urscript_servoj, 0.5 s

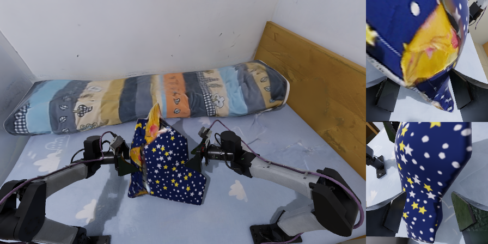R joints 38 86 52 17 -32 12, 279 -56 185, 30 92 -26, 86 -38 -35, 87. L joints -8 89 43 14 74 8, 295 196 137, 10 -98 -15, -91 -15 39, 87. Camera -80 -4 812, 68 -4 -73, -5 -100 0
servoj([0.6637, 1.5092, 0.9020, 0.2920, -0.5649, 0.2019]) # right
rq_move(0) # right
servoj([-0.1382, 1.5613, 0.7579, 0.2525, 1.2897, 0.1347]) # left
rq_move(0) # left

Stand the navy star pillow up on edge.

servoj([0.9183, 1.3418, 0.6578, 0.4930, -0.2318, -0.0576]) # right
servoj([-0.1897, 1.3722, 0.4780, 0.4286, 1.2139, 0.4575]) # left
